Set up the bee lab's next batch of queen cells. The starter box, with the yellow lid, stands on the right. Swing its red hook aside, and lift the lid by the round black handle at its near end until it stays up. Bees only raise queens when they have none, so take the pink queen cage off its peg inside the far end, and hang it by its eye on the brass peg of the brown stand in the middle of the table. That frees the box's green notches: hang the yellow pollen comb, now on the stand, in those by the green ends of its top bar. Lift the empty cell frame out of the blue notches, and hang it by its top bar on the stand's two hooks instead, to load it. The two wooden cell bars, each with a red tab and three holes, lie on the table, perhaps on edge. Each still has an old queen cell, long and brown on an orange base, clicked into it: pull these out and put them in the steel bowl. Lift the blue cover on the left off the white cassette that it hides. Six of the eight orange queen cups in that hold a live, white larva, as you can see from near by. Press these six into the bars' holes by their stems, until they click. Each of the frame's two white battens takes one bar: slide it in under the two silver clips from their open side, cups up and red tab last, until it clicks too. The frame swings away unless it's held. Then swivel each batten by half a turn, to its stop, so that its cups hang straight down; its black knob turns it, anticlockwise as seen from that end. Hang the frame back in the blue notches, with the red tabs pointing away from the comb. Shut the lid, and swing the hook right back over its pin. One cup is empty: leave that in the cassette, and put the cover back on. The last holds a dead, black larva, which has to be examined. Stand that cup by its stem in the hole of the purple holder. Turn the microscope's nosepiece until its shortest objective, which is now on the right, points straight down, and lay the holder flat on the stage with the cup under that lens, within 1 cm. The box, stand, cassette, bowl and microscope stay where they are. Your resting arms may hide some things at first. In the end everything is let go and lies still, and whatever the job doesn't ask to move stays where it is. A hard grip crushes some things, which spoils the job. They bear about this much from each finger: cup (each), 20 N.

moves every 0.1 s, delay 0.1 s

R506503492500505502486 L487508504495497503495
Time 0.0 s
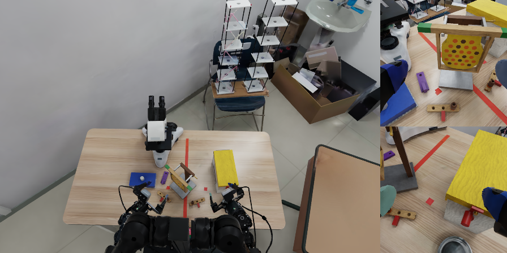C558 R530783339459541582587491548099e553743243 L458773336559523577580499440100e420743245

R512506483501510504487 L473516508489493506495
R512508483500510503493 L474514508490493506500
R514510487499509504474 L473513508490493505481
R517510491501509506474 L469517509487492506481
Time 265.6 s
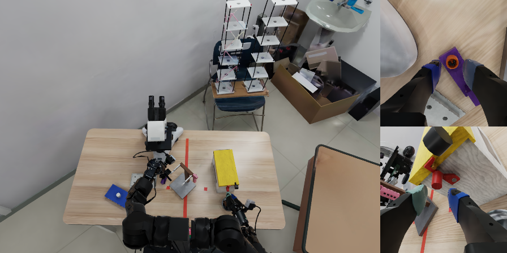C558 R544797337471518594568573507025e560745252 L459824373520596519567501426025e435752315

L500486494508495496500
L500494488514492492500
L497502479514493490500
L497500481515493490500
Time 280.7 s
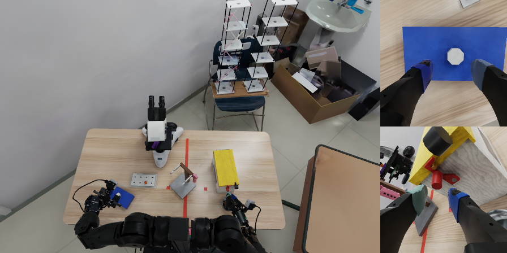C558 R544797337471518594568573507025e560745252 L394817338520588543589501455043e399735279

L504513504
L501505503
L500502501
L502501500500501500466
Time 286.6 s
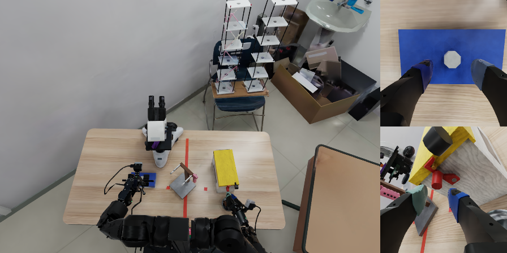C558 R544797337471518594568573507025e560745252 L425815362500588548600502497044e411750289

L502467496
L502467496
L501480497
L502493499
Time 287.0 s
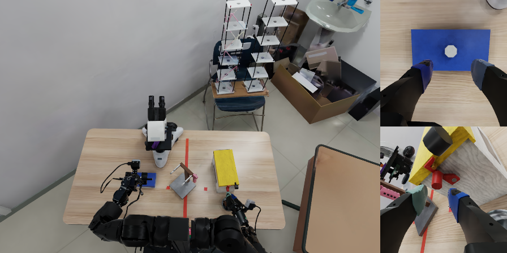C558 R544797337471518594568573507025e560745252 L425802361500587548600502497044e406745287

hold
hold
hold
hold
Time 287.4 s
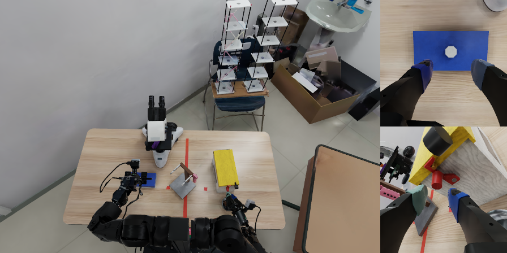C558 R544797337471518594568573507025e560745252 L425801361500587549600502497044e405745286

hold
hold
hold
hold
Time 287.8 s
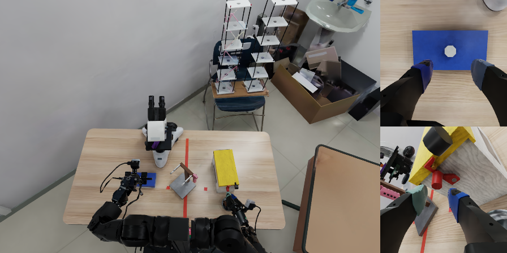C558 R544797337471518594568573507025e560745252 L425801360500587549600501497044e405745286

hold
hold
hold
hold
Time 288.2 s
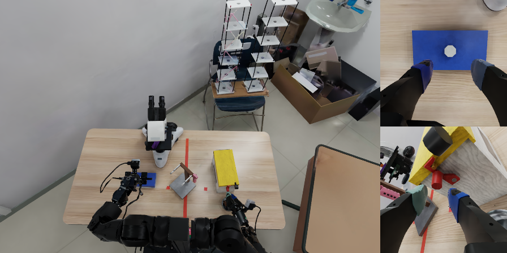C558 R544797337471518594568573507025e560745252 L425801360500587548600501497044e405745286

hold
hold
hold
hold
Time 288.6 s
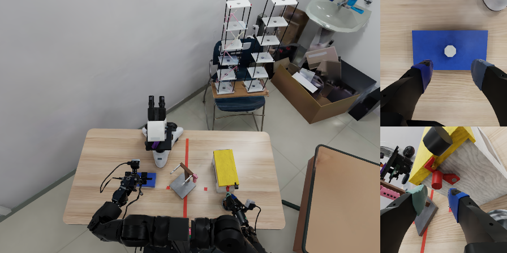C558 R544797337471518594568573507025e560745252 L425801360500587548600501497044e405745286

done
